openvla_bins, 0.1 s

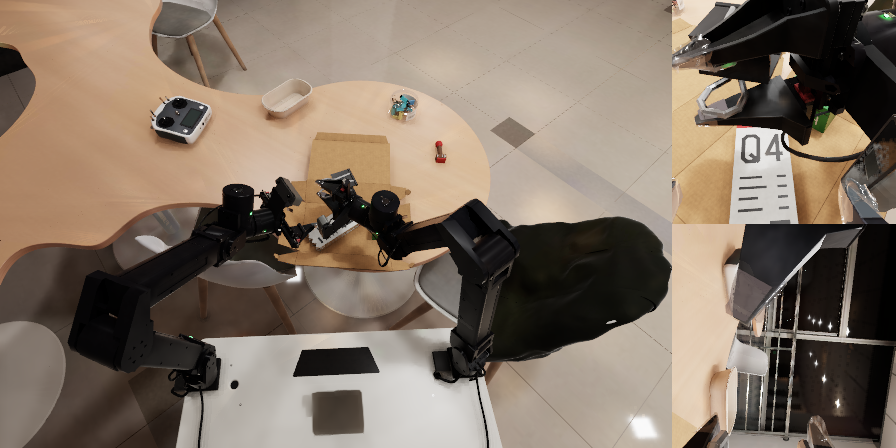R -35 -87 881, -82 -49 31, -1 -53 -85, 42. L -75 -26 856, 77 -18 61, 53 72 -45, 78. Camera 875, 1 -53 -85

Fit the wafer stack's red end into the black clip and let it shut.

129 127 129 128 129 129 95 128 128 128 128 128 128 229
